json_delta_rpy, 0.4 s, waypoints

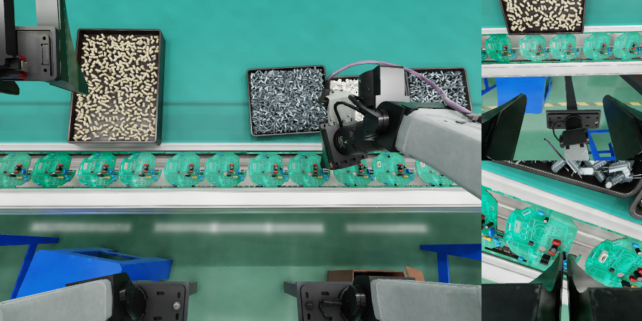R 287 -188 28, 33 23 -92, 31 -94 -13, 4. L 272 250 308, 46 -2 -89, -1 -100 1, 87. Camera 55 6 558, 41 0 -91, 0 -100 0

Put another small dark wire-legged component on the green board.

{"right": {"position": {"x": 2.5, "y": 1.9, "z": -6.6}, "rotation": {"roll": 0.0, "pitch": -0.3, "yaw": -0.1}, "grip": 0.02}, "left": {"position": {"x": -0.1, "y": 0.0, "z": 0.1}}}
